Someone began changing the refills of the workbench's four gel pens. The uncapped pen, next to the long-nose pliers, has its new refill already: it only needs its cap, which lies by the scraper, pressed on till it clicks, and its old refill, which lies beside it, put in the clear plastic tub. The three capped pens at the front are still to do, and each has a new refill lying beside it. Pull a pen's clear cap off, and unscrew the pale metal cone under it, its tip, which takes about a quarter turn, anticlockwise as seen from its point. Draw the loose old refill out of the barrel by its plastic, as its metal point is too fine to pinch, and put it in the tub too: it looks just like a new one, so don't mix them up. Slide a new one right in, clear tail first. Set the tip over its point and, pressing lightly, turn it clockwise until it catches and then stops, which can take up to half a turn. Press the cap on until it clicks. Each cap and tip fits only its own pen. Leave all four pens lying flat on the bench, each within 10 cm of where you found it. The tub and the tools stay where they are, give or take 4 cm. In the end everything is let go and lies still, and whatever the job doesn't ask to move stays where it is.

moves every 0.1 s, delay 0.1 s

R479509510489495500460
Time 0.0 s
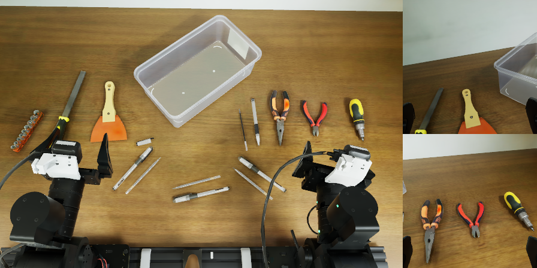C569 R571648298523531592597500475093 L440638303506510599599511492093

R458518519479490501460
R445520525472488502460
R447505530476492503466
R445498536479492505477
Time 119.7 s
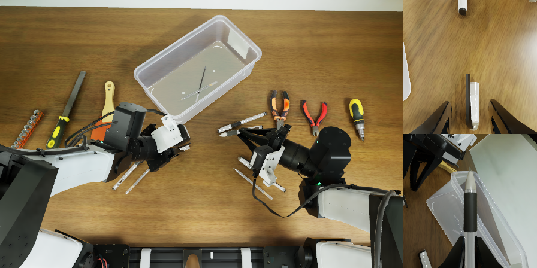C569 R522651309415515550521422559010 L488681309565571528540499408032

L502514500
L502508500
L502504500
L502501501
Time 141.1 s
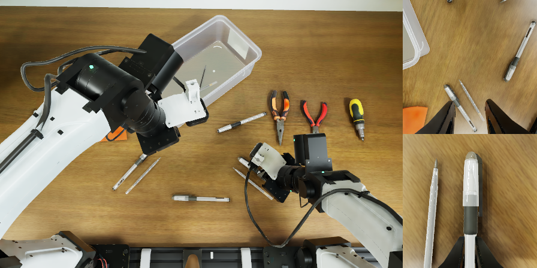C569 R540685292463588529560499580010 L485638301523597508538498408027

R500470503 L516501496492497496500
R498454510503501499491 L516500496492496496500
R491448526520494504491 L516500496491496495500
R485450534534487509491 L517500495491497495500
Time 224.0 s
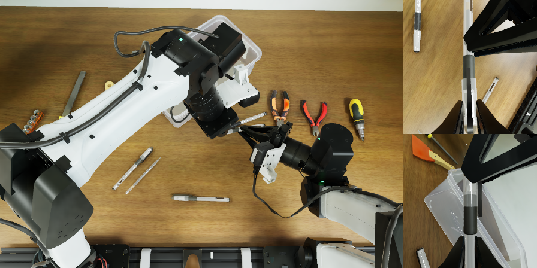C569 R523650310416517552521423560010 L513645305533594488550472418011

R482488482503486504491 L513507501499502497490
R482488481503485504491 L512507500499502497490
R482488481502485504491 L512507500499502497490
R482488481503485504491 L512507499499502497490
R482488481503485504491 L512507499499502498490
R482488481503485504491 L512507499499502498490
R482488481502485504491 L512507500499502497490
R482488481502485504491 L512507500499502497490
R482487481503485504491 L512507499499502497490
R488492487501490503491 L507506499499501499490
R494497492500495502491 L503504498
R497499495499497501491 L501503498499500500516
R500502498498499500491 L498502498499500501516
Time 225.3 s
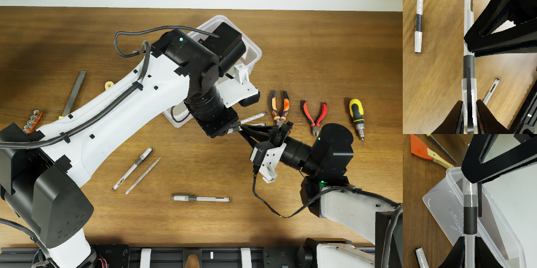C569 R523650310416517552521423560010 L513645306534593489550472418014

R500501498 L498502498499500501512
L497503498
L495500497
L493498496
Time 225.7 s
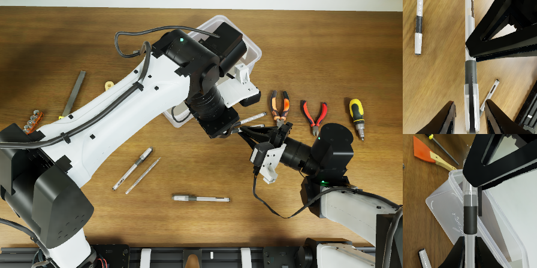C569 R522650309416517551521424561010 L513644306534593489550472418026

L485489495
L478481493
R502503499497503499491 L466485492503497500500
R503506497494505498491 L457490494509495498500
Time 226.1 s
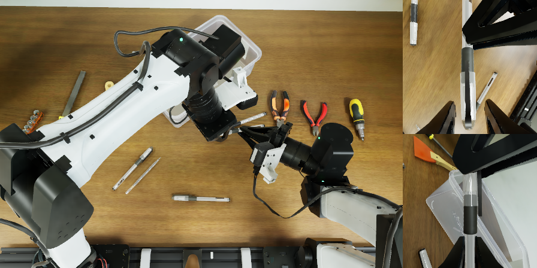C569 R522650309416518551521424562010 L511644304531594486551471419026

R511514493484512495491 L442509491513490499500
R517523489474518492491 L434527490515488501500
R521524489471522489491 L427540487514485504500
R523524492471524487491 L425543486514484505500
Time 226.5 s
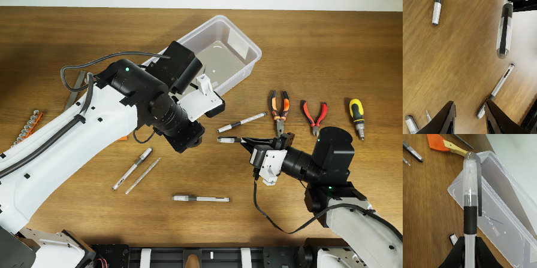C569 R525656304422535552525441577010 L495648302537593502558479421026

R524523495470525487491 L426544486514484505500
R525525494469526486491 L427544487514484505500
R526526493468527486491 L430545487514484505500
R526526492468527486491 L434546486514485505500
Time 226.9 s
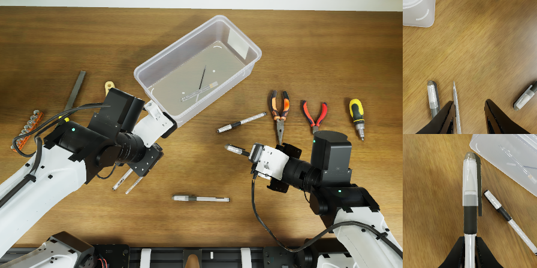C569 R531665297440564547537469588010 L473663299535590525572491432026

R524527494467527487491 L453544488509491505500
R522529493466527487491 L471542490503497505500
R517530495477520491491 L485528492500500505500
R513529497489513494491 L489518491498501504500
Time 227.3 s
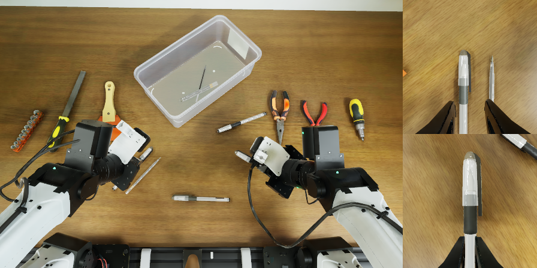C569 R538674293460587530557498582010 L461676298530587538580498439026

R508529498496507497491 L491509493499501503500
R506536491495504497491 L492508495499500503500
R506535485492503498491 L493508494499500503500
R505528485493503498491 L493507494
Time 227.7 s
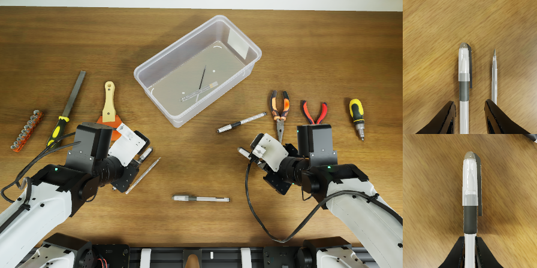C569 R539679296463587533560495580010 L460677297530588537579499439026

R504520487494502498491 L494505495
R504517487495502498491 L495502498
R504515487495502499521 L497501499
R504514488495502499521
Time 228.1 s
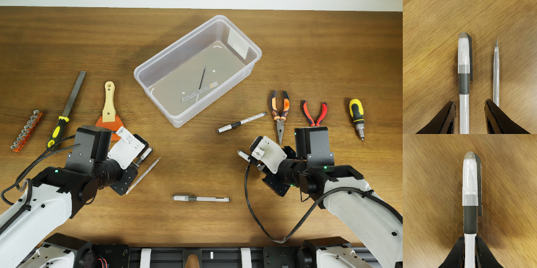C569 R539681295463587532560496580014 L459679296528589536579500439026

R504514488495502499515
R503514488495502499500
R503511490496502499500
R502506494497502499500
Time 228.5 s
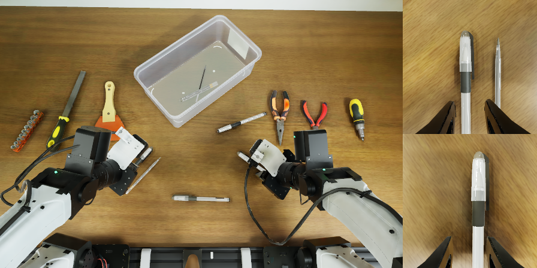C569 R540683293463588530560498580029 L458678296528589537579501439026

R501503498
R501502499
R501498499
R500494500
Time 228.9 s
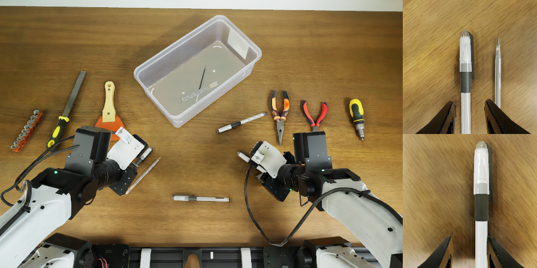C569 R540685292465589528561499579029 L458678296528589537579501439026

R500485500
R499475502
R494458510504498500500
R490444518506497500500
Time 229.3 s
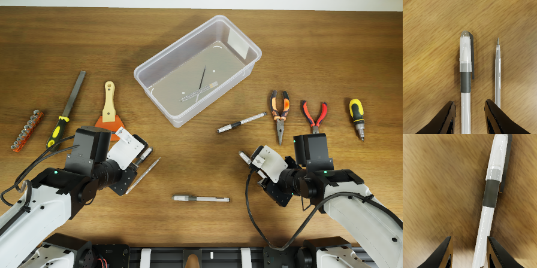C569 R541682288466591522562504578029 L458678296528589537579501439026

R473433523506492497500
R459429524504487494500
R451428525502485492500
R451432523500487491500
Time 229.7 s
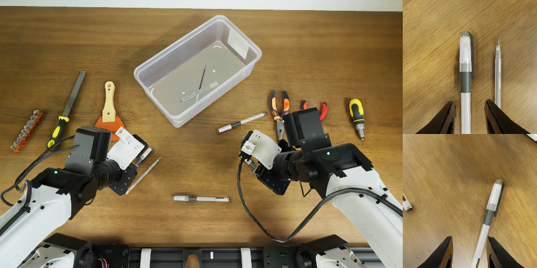C569 R530662293468593516550502587029 L458678296528589537579501439026

R450433522500487490500
R449433521501487491500
R465453517503491495500
R482474512504496498500
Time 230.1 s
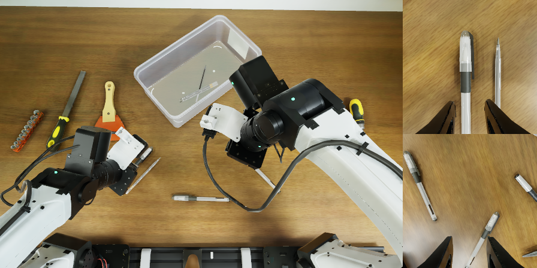C569 R516645298476597508537502593029 L458678296528589537579501439026

R496488505503499499500
R497490503
R495490502503499500500
R495489502
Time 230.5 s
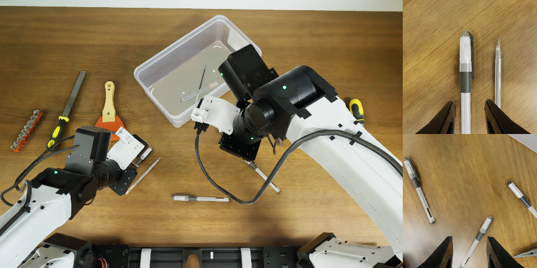C569 R514642299478597508536500593029 L458678296528589537579501439026

R496491502
R498495502
R499498500
hold
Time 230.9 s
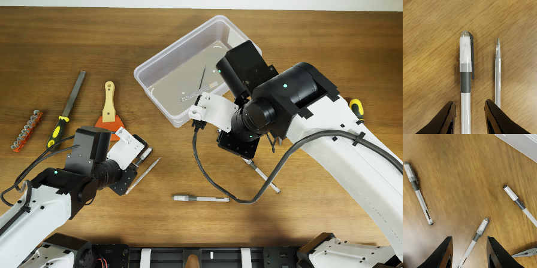C569 R513640300477597510536498593029 L458678296528589537579501439026

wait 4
L499502501
L497504501
L496507500
L496510499
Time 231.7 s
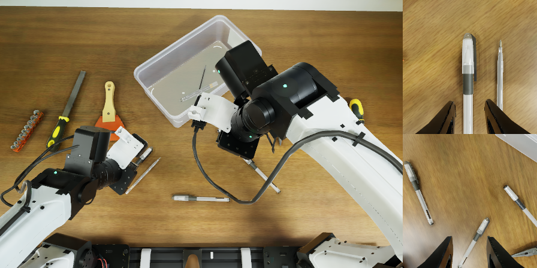C569 R513640300477597510535498594029 L458678297528588539580501440026

L497514498
L499517497
L500517496497502500500
L501516495497502500500
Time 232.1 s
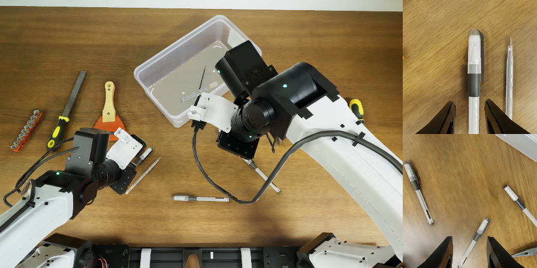C569 R513640300477597510535498594029 L457683297527588539580502441026

L501511496498502500500
L501507496498502500500
L501504497
L501504498
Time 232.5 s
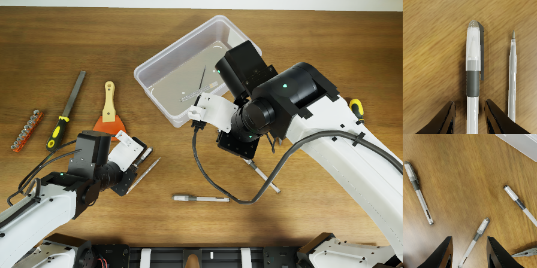C569 R513640300477597510535498594029 L457684297527588539580501441026

L501504498
L501504497
L501502498
hold
hold
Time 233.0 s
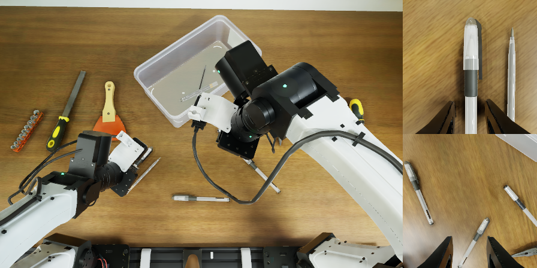C569 R513640300477597510535498594029 L457685296528588538580501440026

hold
hold
hold
R497499500499500501500 L500500500499499500475
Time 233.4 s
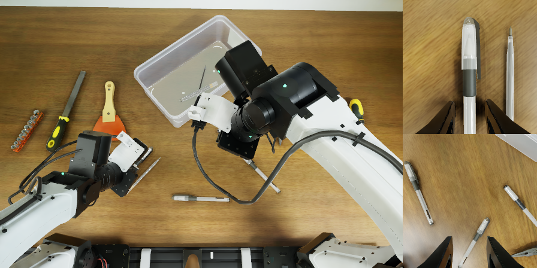C569 R513640300477597510535498594029 L457685296528588537579501439026

R494499500498501501500 L500500500500500500475
R492498500497501502500 L500499501500500500491
R490498499497501502500 L500500500500499500491
R490497498497501502500 L500494500500500500491
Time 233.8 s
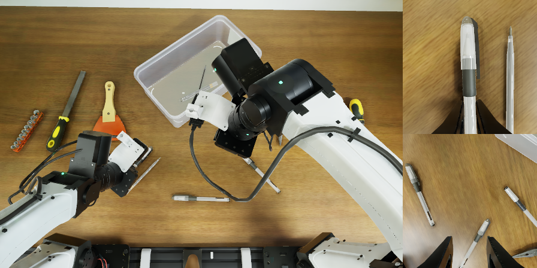C569 R512640300478597509536499593029 L457685296528589537579501439011

R489497498496502502500 L500488500
R489497498496502503500 L500472503
R489498498496502503500 L501459508503499499491
R489497497496502503500 L507453519515506497491
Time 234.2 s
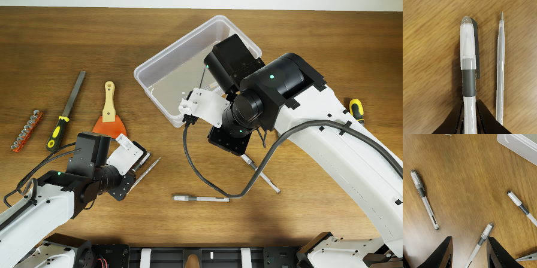C569 R509639300477597507537502593029 L456683292527591531579498439010

R489497498496502503500 L511455525525513496491
R489497498496502503500 L515463521531520496491
R489498498496502502500 L518468518534525496491
R489498498496502502500 L520477510533528497491
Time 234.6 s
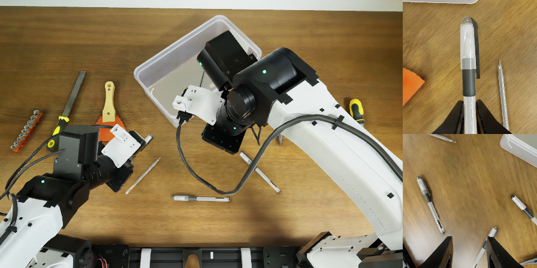C569 R506638300476597505539505592029 L460669301536578551572511432010

R489498498496502503500 L521479508533530498491
R490498498496502503500 L523478506533531498491
R490498498496502503500 L524478504533532498491
R490499498496501502500 L525481502533532499491
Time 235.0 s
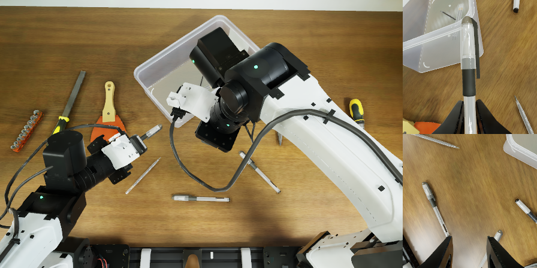C569 R503637301475597503541508591029 L465661307555552566554538425010

R490499498496501502500 L525483500532532499491
R489500498496501502500 L526483499531532498491
R487500499497502503500 L525483498531533498491
R483503500497501502500 L519492493519524499491
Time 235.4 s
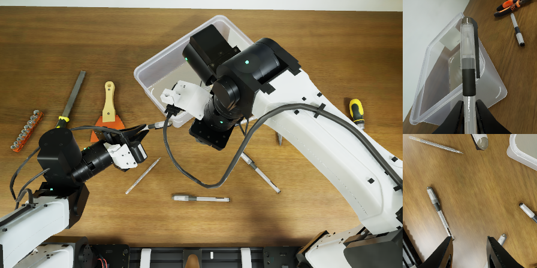C569 R500637301474597500542511590029 L471653312575523563535567434010

R479505502498501502500 L513497491508516499491
R478508504 L507492495505508499491
R478510506 L504492499504504500491
R485506505 L502493502504502500491
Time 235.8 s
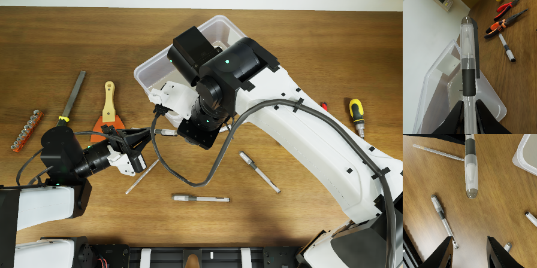C569 R495639301474597498542513590029 L474653309584516552526572435010

R491503503 L501493502503502500491
R495499502 L501493503
R495498502 L500495502
R496499502 L500497501
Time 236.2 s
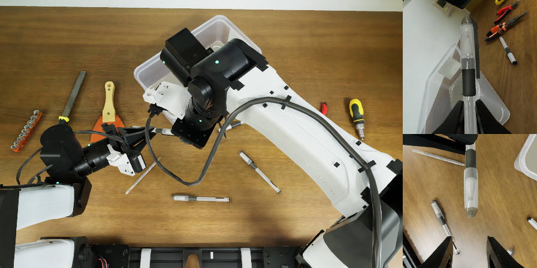C569 R493641302474597498543513589029 L475652310585515550525573436010

R496499502 L499498501
R497500501
R498500500
hold
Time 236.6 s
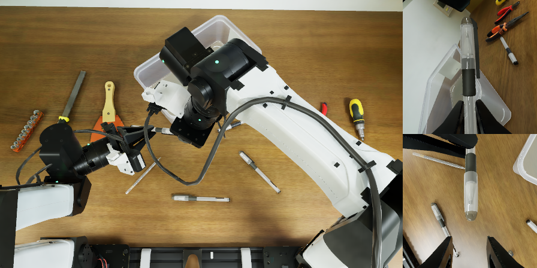C569 R492640303473596499543513589029 L475651310585515550525573437010

hold
hold
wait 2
R493504503
R486508506
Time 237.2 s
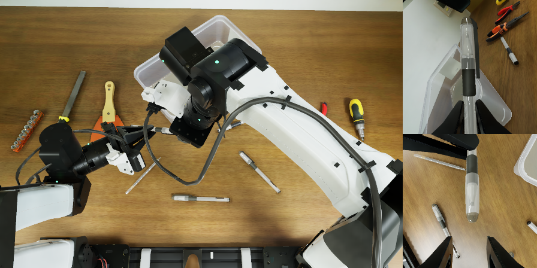C569 R492640303472596499542514589029 L474651310585515550525573437010

R482511507
R482512506
R485508505
R488505504
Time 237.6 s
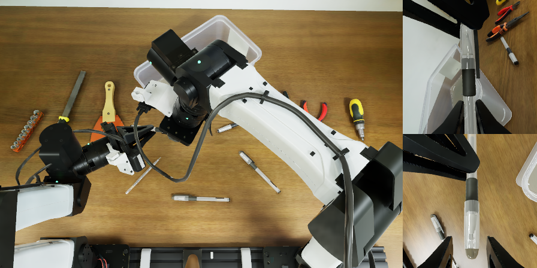C569 R486644305472596498542514590029 L474651310585515550525573437010

R493502503501501500470
R497500503501501500470
R498499501500500500489
R498499501500500500489
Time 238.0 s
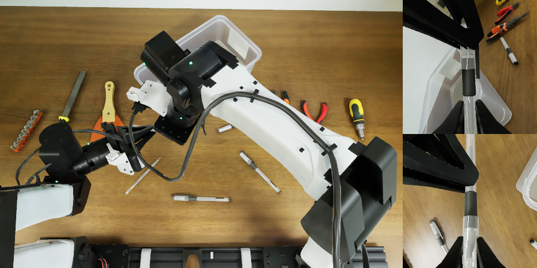C569 R484646306472596499543514589012 L474651310585515550525573437010

R498499500500500500489
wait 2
R501498499
R503497498
R509493496
R515489495
R526482491
R535476489
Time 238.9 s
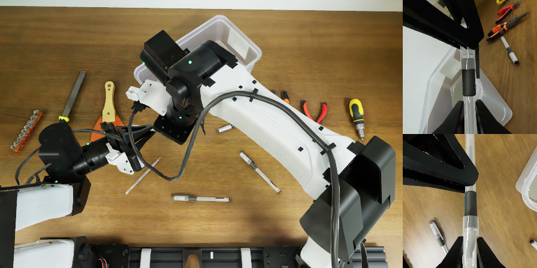C569 R484645305473596498543514589012 L474651310585515550524573437010

R533498491507498509490 L499502501
R527525495512497516490 L499503502
R520557494514495520490 L499503500
R519575490514494520490 L500503499
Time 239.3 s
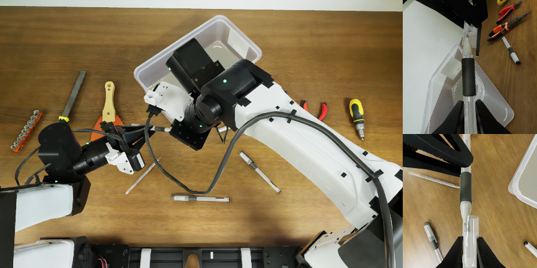C569 R489646306458590510541509591012 L474651310585515551525574438010

R519583486513493519490 L501502498
R519581483512493519490 L501502498
R518563483506495511490 L501502498
R518556481497496501490 L500502498
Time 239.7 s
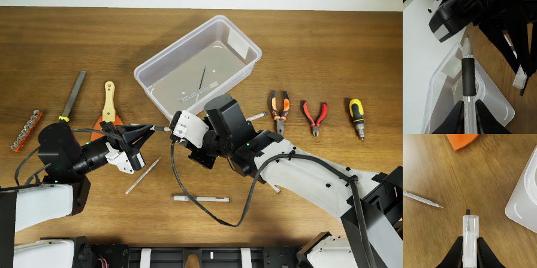C569 R489669307434570527535497593012 L474651311584515552525574438010

R515546484495498497490 L501502498
R513537490497499498490 L501501498
R514527491497500497490 L501501498
R515520490497500497490 L500501498
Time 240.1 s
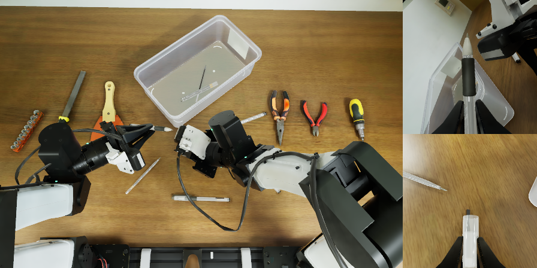C569 R490681305432569525533499594012 L474651311585515551525574437010

R514512492
R514511493
R514511492498500497490
R514511493498501497490
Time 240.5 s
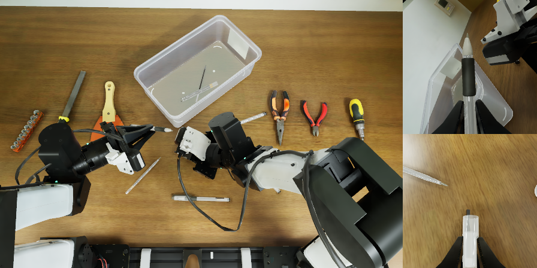C569 R490682304432569524533499595012 L474651310585515551525574437010

R511508494
R507504497
R503501499
hold
